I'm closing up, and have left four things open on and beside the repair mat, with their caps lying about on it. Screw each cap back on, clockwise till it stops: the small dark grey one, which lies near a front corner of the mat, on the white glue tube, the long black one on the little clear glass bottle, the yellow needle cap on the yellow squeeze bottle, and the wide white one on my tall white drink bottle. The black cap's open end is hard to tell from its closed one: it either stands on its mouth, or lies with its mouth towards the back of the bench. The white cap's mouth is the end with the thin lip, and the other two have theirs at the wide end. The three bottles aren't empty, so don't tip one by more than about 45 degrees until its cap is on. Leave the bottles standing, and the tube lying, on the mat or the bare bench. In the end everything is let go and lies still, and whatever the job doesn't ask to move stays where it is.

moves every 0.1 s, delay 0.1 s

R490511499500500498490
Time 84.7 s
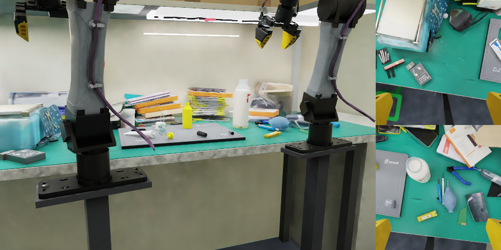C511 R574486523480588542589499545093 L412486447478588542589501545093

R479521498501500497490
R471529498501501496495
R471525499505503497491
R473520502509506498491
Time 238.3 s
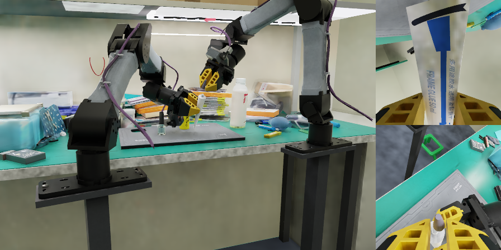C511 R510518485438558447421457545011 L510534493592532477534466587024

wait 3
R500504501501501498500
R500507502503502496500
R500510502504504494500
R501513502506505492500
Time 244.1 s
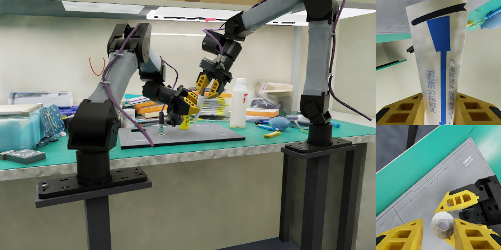C511 R510524487450582473416462539026 L509533494592532477534466588024

R500495502521506486500 L500503500
R501494503522507486500 L500502500
R503494503522507486500 L500502500
R504494503523507487500 L500502500
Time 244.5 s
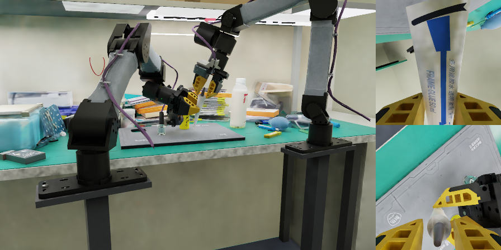C511 R508525487460591494413464534026 L509533494592532477534466588024

R505493503523506487500 L500502500
R505493503524506487500 L500502500
R506493504524506487500
R506495504524507487500
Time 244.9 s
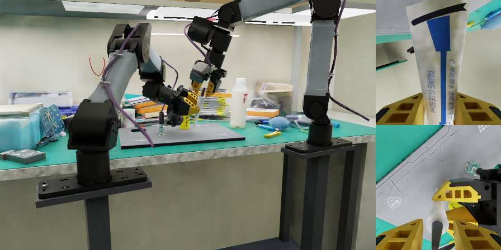C511 R508523487470594517410466528026 L509534493592532477534466588024

R506497505524507487500
R505500505518506489500
R505502505511504491500
R504501505506503493500
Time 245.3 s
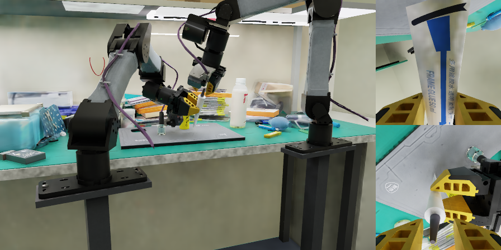C511 R508522487477590537409466525026 L509534493592532476534467588024

R503501502503502494500
R502502499501501495500
R501503498501501495500
R501504497500500495500
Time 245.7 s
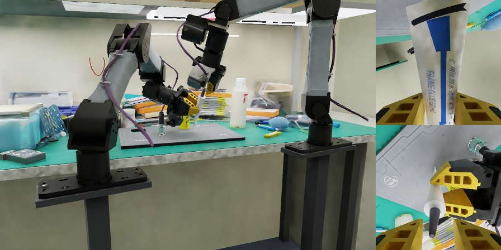C511 R509521488480589541409467526026 L509534493592533477534466588024

R501503497500500497500
R502501499
hold
hold
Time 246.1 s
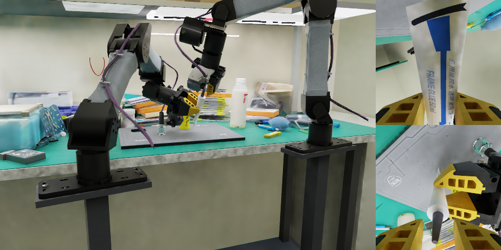C511 R509522488483590541408470526026 L509534494592533477534466588024

hold
hold
R500499500500499500481
R500499500500499500481
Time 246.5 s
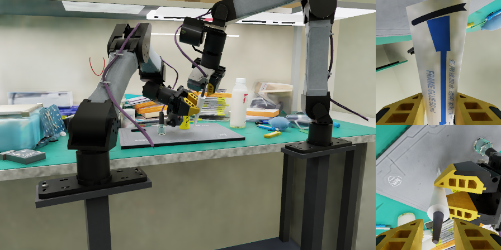C511 R510522488483590541408471526022 L509534494592533477534466588024

R500499500500499500491
hold
hold
hold
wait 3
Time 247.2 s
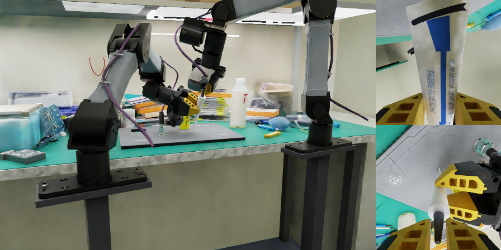C511 R510522488483590541408471526011 L509534494592533477534466587024

hold
R499503501
R498507503
R498510505
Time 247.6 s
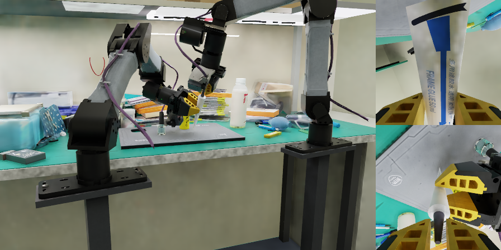C511 R510522488483590541408471525011 L509534494592533477534466587024

R497514506
R497514505
R497513505
R497512505496517509500 L500498499
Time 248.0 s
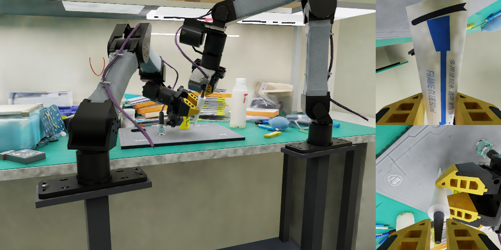C511 R510523488483590541407472524011 L509535494591534477535465587024

R497511505493533516500 L500498499
R497511505490546523500 L500498499
R497511505489553526500 L500497500
R497511505488557528500 L500497500
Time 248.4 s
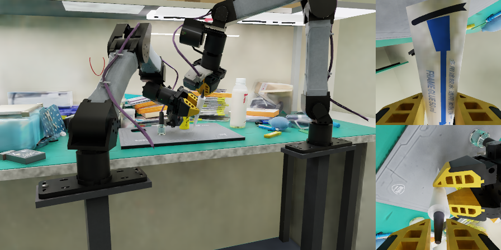C511 R510523488483590541420463548011 L509535494591534477535466587024

R497511505488559529500 L500497500
R497511506488560529500 L500497500
R497511506488560529500 L500498500
R497511506487560529500 L500498500
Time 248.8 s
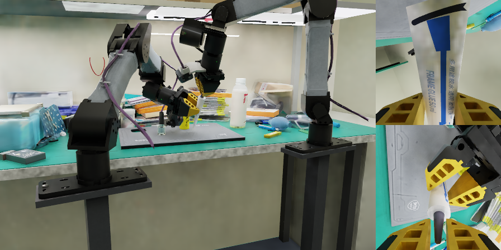C511 R510523488482590540466456583011 L509535494591533477535466587024

R497511506487560529500
R497511506488561529500
R497511506488561529500
R497511506488561529500
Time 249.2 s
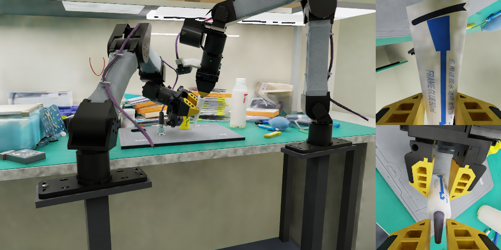C511 R511524488480589540524465590011 L509534493591533477535466588024

R497511507488561529500
R498511507488561529500
R498511507488561528500
R499511507492546521500 L502499500
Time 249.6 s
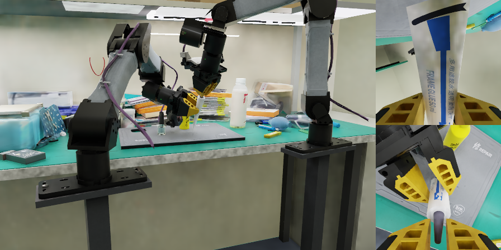C511 R510524487479589541574487566011 L509534493591533477535467588024

R499511507495531514500 L502499500
R500508506497520508500 L502499501
R501505505499514505490 L502499501
R501503504500510503490 L501499501
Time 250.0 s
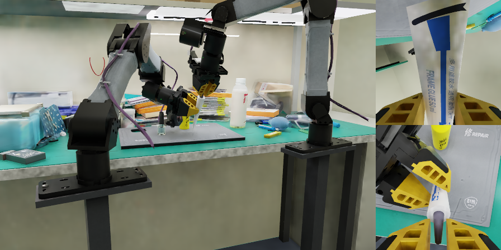C511 R510524487479589541589500545011 L509534493591533477535467588024

R502500503500509503504 L501499501
R503497501500509502500
R503495500500508502500
R503492499500508502500
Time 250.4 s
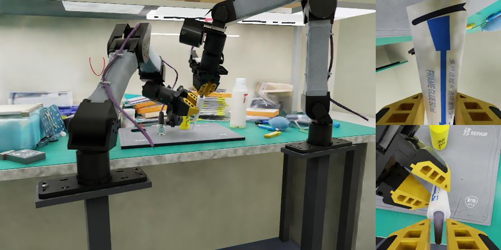C511 R511524487480589541590501543011 L509534493591533476535466588024

R503491499500507502500
R502492500500507503500 L499502501
R501494500501507503500 L497503502
R500495501501506504500 L497504502
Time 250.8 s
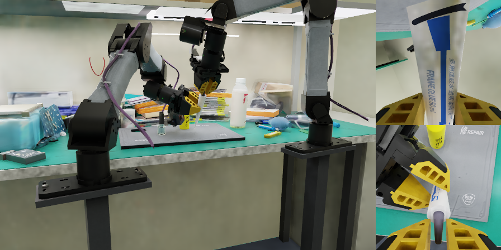C511 R511523487481589541591500542011 L510533493592532476535467588024

R499495501501506504500 L497504502
R499495501500506504500 L498504501
R500495501500506504500 L499504501
R499495501501505503500 L499504501
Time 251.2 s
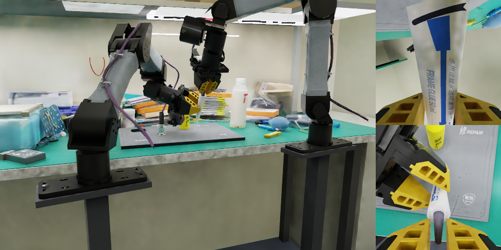C511 R512522487481589541591500541011 L510533493592531476535467588024

R499495501501504503500 L499504501
R499495501501502502500 L499504501
R499496501 L499505501
R499496501 L499505501
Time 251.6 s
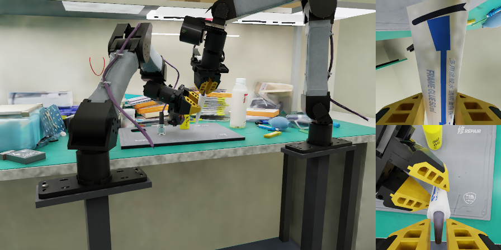C511 R512522487481589542593502537011 L510533493592531476534467588024

R499496501 L499505501
R499496501 L499505500
R499496500 L498505500
R499497500 L498505500
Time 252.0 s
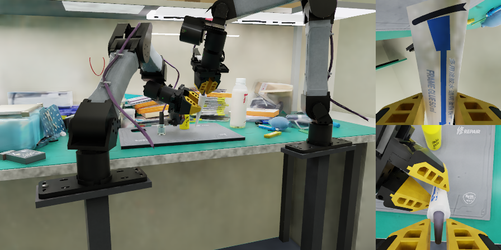C511 R512522487482589542593502537011 L510533493592531476534466588024

R499497500 L498505499
R499498500 L498506499
R500498500 L498505499
R500498500 L498505499
